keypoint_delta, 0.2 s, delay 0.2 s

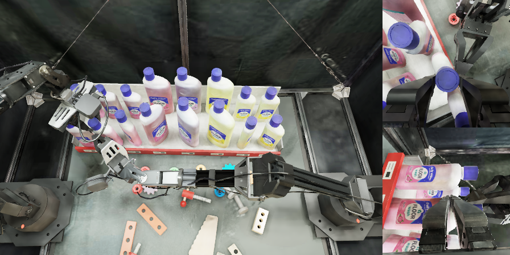R -300 726 324, -79 12 61, -9 -99 8, 0. L -298 691 352, 30 94 -16, -45 -1 -89, 29. Camera 875, -1 90 44, 100 2 0

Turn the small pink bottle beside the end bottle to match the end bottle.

R501506500499502500499502499 L500500500513500526487500474
